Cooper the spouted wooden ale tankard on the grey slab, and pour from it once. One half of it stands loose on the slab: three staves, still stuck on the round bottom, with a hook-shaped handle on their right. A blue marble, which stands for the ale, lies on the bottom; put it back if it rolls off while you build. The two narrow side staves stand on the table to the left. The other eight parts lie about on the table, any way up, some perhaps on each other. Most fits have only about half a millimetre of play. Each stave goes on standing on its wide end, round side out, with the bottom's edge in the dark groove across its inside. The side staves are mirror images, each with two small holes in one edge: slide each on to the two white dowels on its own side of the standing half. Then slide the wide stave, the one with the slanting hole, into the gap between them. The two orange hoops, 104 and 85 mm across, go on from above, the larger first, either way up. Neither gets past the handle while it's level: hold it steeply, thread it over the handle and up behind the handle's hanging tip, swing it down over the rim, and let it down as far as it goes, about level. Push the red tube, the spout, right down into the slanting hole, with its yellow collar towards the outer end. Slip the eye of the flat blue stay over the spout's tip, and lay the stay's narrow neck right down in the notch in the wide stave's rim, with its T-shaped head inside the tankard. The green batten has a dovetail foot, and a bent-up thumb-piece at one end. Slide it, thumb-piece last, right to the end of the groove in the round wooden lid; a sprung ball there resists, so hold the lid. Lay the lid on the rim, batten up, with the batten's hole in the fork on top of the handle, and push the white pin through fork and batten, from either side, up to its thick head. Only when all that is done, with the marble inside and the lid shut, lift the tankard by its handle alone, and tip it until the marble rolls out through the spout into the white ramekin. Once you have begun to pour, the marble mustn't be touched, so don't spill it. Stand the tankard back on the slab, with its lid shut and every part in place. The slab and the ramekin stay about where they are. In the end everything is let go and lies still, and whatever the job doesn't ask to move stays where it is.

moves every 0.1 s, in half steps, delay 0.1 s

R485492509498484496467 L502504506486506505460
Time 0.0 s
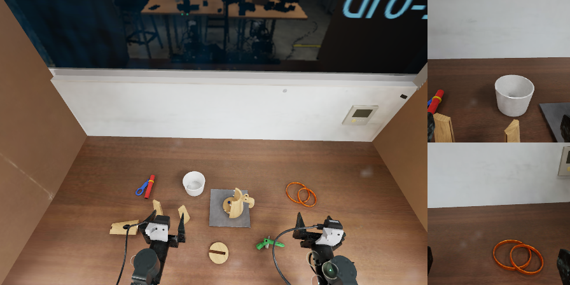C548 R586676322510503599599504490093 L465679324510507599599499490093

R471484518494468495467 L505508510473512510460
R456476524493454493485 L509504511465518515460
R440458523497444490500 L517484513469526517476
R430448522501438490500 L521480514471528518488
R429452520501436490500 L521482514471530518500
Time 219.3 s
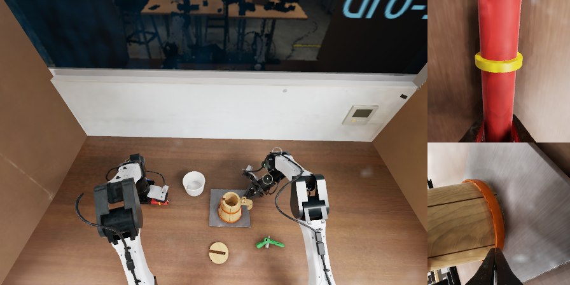C548 R536716356425555465546583532000 L433724356503600501493501400017

hold
L502498498
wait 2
L502498500502500498514
L502498500502500500513
L502498502500500500511
L501494506
L497494506
L497494506
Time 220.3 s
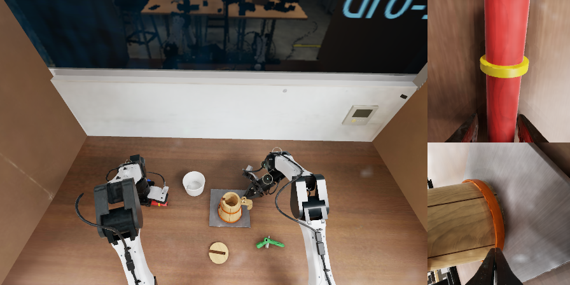C548 R536716356425555465546583532000 L434725355503600500493501400029

L499474506
L499454506
L495436512
L492420525510500503500
L492434527512456505500
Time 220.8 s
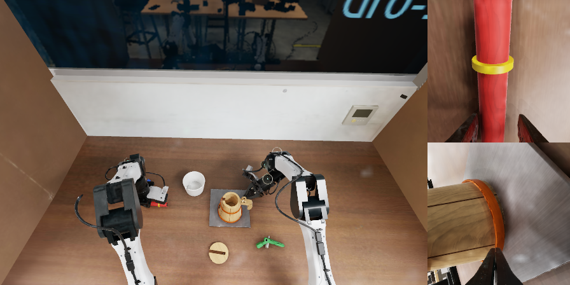C548 R536716356425555465546583532000 L434721353504600496493496400029

L494454525510412505500
L495474516506376503500
L495480514504356502500
L495480514504346502500
L495480514502342502500
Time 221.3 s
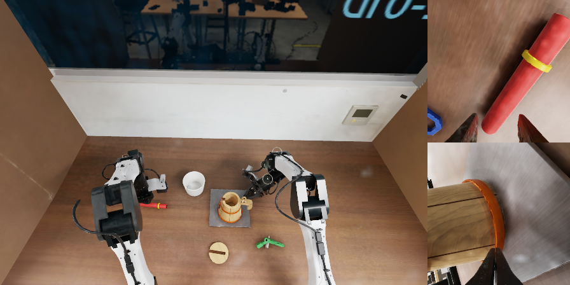C548 R536716356425555465546583532000 L433717355503600499546498411029

L495480514502340502500
L495480514504340502500
L495480516504340502500
L497480514504338502500
L497480514504338504500
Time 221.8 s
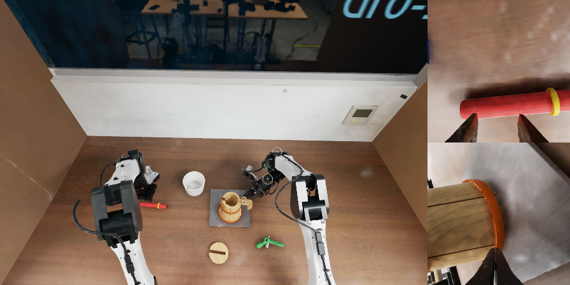C548 R536716356425555465546583532000 L432717354502600498599498485029

L495480514502338504500
L495480512502338504500
L493480515504338504500
L493480515504338504500
L493480515502338504500
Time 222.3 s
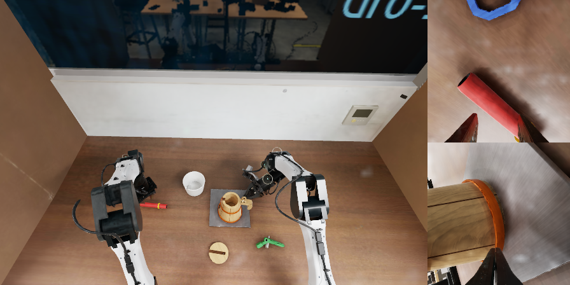C548 R536716356425555465546583532000 L432717353501600497569501573029

L513460513509380517508
L531442513513422533508
L547432510516456545500
L548436500512472551500
L537460491509474555500
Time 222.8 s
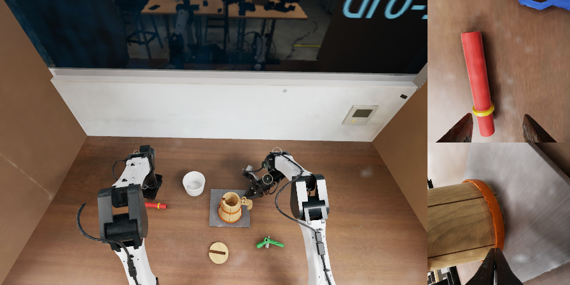C548 R536716356425555465546583532000 L441710354490600501520501598037

L531474489509476559500
L527490490509478557500
L521494492510480553500
L510500495510482547500
L501510494507484542500
